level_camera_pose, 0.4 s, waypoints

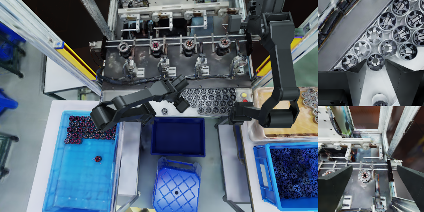R 296 605 528, 0 64 77, 100 1 -1, 86. L -3 867 297, 23 95 21, 66 1 -75, 31. Camera 1022, -10 95 28, 99 11 0
R574651382500564577600501499086 L499717324523595521566501425031

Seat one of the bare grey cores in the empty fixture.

R574651382500564577600500499086 L499715324523595521566500425000
